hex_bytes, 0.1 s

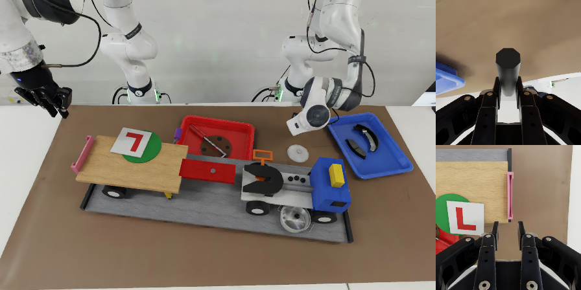R -419 520 473, -1 100 0, -99 -1 11, 28. L 419 832 738, 26 76 60, -92 -1 40, 20. Camera 907, 3 81 58, 100 -3 0

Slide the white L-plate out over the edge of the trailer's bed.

800800800800800800AF38347FD836800800800FEA
